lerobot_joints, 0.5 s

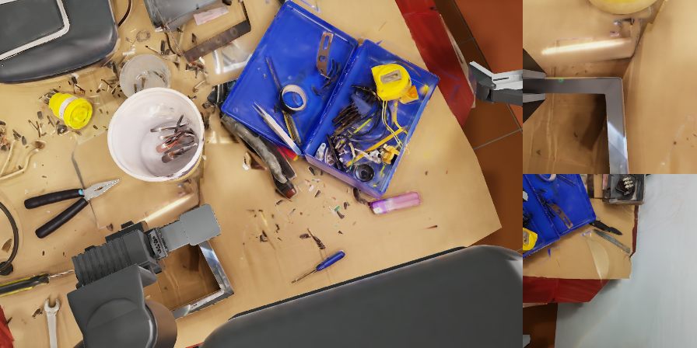R joints 23 -9 -26 -150 12 71 50, 359 -342 249, 78 19 -60, 24 -97 0, 107. L joints 1 44 -56 -127 -63 71 -75, 247 204 40, 12 2 -99, -98 -14 -13, 15. Camera 170 34 881, 17 -5 -98, -27 -96 0
{"right_j1.pos": 22.7, "right_j2.pos": -8.9, "right_j3.pos": -25.6, "right_j4.pos": -150.5, "right_j5.pos": 12.3, "right_j6.pos": 70.9, "right_j7.pos": 49.8, "right_grip.pos": 100, "left_j1.pos": 1.4, "left_j2.pos": 43.8, "left_j3.pos": -55.8, "left_j4.pos": -126.9, "left_j5.pos": -63.4, "left_j6.pos": 70.7, "left_j7.pos": -74.9, "left_grip.pos": 14}

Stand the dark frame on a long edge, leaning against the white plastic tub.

{"right_j1.pos": 22.7, "right_j2.pos": -8.9, "right_j3.pos": -25.6, "right_j4.pos": -150.5, "right_j5.pos": 12.3, "right_j6.pos": 70.9, "right_j7.pos": 49.8, "right_grip.pos": 100, "left_j1.pos": 14.9, "left_j2.pos": 44.4, "left_j3.pos": -58.7, "left_j4.pos": -135.7, "left_j5.pos": -83.6, "left_j6.pos": 74.8, "left_j7.pos": -62.4, "left_grip.pos": 0}
